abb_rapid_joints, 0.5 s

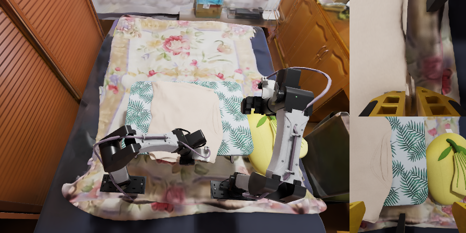R joints -12 76 97 -85 -4 -11, 268 -302 584, 46 -1 -89, 0 -100 1, 94. L joints -64 98 58 -36 11 27, 123 -58 314, -6 -29 -95, -100 5 5, 9. Camera -140 8 1198, 50 3 -87, 6 -100 0
T_ROB_R: MoveAbsJ [-12.3,75.8,97.3,-84.6,-4.5,-10.7], vmax, fine, tool0;
T_ROB_R: g_MoveTo 94.0;
T_ROB_L: MoveAbsJ [-64.5,98.1,57.6,-35.6,10.7,27.4], vmax, fine, tool0;
T_ROB_L: g_MoveTo 8.9;

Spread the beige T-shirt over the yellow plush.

T_ROB_L: MoveAbsJ [-64.6,98.4,58.1,-36.0,10.2,26.9], vmax, fine, tool0;
T_ROB_L: g_MoveTo 46.9;
